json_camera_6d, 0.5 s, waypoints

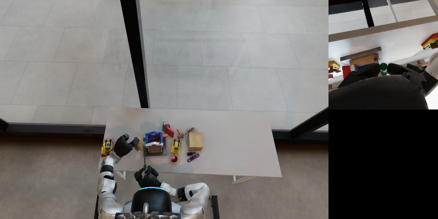R -96 303 1001, -20 -46 87, -96 -9 -27, 12, tips -19 80 126, -19 97 121, -51 43 53. L -146 168 1049, 60 -22 77, 60 -50 -62, 11, tips 19 73 123, 13 85 122, 47 33 51. Camera 1110, 2 -45 -89
{"right": {"position": [-0.096, 0.303, 1.001], "rotation": [-0.202, 0.884, 0.422, -0.959, -0.091, -0.270], "gripper": 0.012, "thumb": [-0.019, 0.080, 0.126], "index": [-0.019, 0.097, 0.121], "middle": [-0.051, 0.043, 0.053]}, "left": {"position": [-0.146, 0.168, 1.049], "rotation": [-0.521, -0.837, 0.166, 0.605, -0.499, -0.621], "gripper": 0.011, "thumb": [0.019, 0.073, 0.123], "index": [0.013, 0.085, 0.122], "middle": [0.047, 0.033, 0.051]}}

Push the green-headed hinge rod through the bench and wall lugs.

{"right": {"position": [-0.096, 0.299, 1.003], "rotation": [-0.206, 0.885, 0.417, -0.956, -0.090, -0.281], "gripper": 0.000, "thumb": [-0.019, 0.080, 0.126], "index": [-0.019, 0.098, 0.122], "middle": [-0.051, 0.043, 0.053]}, "left": {"position": [-0.146, 0.168, 1.049], "rotation": [-0.520, -0.838, 0.167, 0.606, -0.500, -0.619], "gripper": 0.000, "thumb": [0.019, 0.073, 0.123], "index": [0.013, 0.086, 0.122], "middle": [0.047, 0.033, 0.051]}}
